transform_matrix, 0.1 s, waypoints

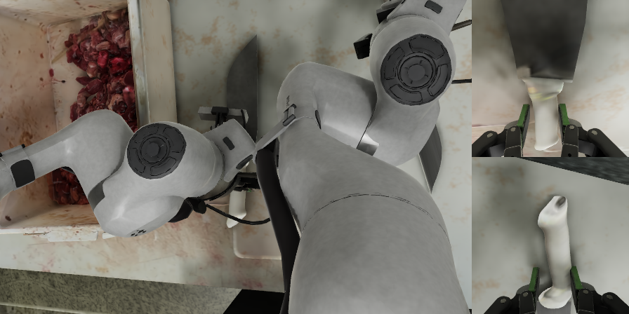R 612 -61 18, 31 0 -95, 24 -97 8, 42. L 347 223 23, -24 0 -97, -6 -100 2, 41. Camera 453 -14 841, -6 28 -96, -2 -96 -28
right matrix: 0.920 0.243 0.308 0.612 0.255 -0.967 0.000 -0.061 0.298 0.079 -0.951 0.018; gripper: 0.042
left matrix: 0.970 -0.060 -0.237 0.347 -0.063 -0.998 -0.004 0.223 -0.236 0.019 -0.972 0.023; gripper: 0.041

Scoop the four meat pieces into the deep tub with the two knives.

right matrix: 0.922 0.240 0.305 0.612 0.252 -0.968 -0.001 -0.061 0.295 0.078 -0.952 0.018; gripper: 0.002
left matrix: 0.975 -0.064 -0.211 0.353 -0.068 -0.998 -0.014 0.219 -0.209 0.028 -0.977 0.014; gripper: 0.001
